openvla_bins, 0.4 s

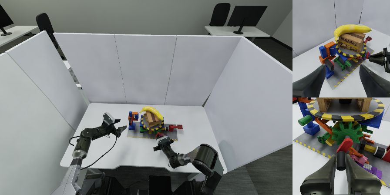R 91 307 879, -37 -30 88, 91 -30 28, 16. L -151 164 734, 63 -12 77, 70 52 -49, 61. Camera 944, 0 -68 -73

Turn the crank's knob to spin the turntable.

131 122 123 127 130 129 29 128 128 128 128 128 128 159
